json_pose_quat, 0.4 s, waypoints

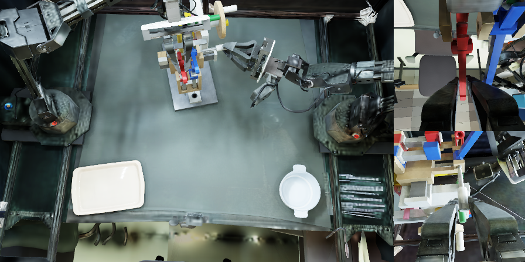R 111 -62 286, 30 96 0, 1 -1 100, 12. L 31 47 325, -66 -15 -73, 23 -97 0, 8. Camera -303 -5 972, 27 2 -96, 4 -100 -1
{"right": {"position": [0.111, -0.062, 0.286], "rotation": [0.101, 0.111, 0.697, 0.701], "gripper": 0.012}, "left": {"position": [0.031, 0.047, 0.325], "rotation": [0.041, 0.925, 0.107, -0.362], "gripper": 0.008}}

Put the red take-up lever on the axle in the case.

{"right": {"gripper": 0.000}, "left": {"position": [0.038, 0.045, 0.322], "rotation": [0.038, 0.924, 0.109, -0.363], "gripper": 0.000}}
